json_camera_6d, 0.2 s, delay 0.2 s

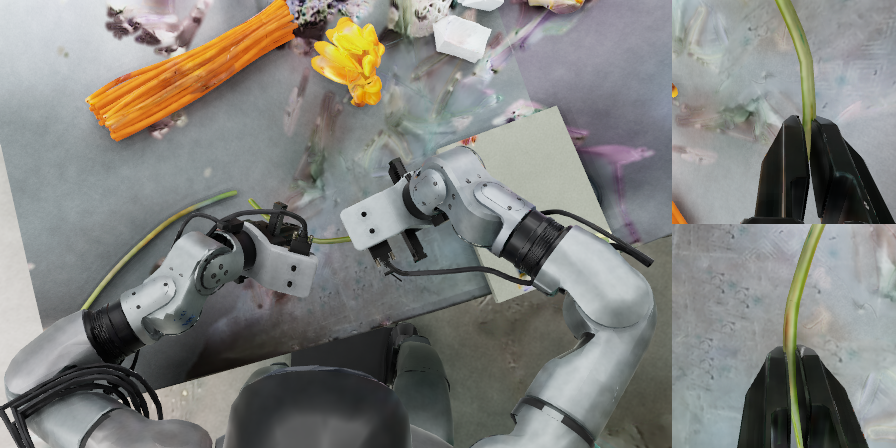R 57 4 807, -37 30 88, -41 -90 14, 3. L -53 12 817, 53 -16 83, -27 90 34, 4. Camera 871, -1 -13 -99
{"right": {"position": [0.057, 0.004, 0.807], "rotation": [-0.836, 0.307, -0.455, -0.408, -0.902, 0.141], "gripper": 0.003}, "left": {"position": [-0.053, 0.012, 0.817], "rotation": [0.803, 0.411, -0.432, -0.274, 0.898, 0.345], "gripper": 0.004}}

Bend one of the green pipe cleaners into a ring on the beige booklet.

{"right": {"position": [0.052, 0.011, 0.807], "rotation": [-0.661, 0.530, -0.531, -0.676, -0.728, 0.115], "gripper": 0.000}, "left": {"position": [-0.051, 0.017, 0.814], "rotation": [0.617, 0.600, -0.509, -0.484, 0.800, 0.355], "gripper": 0.000}}
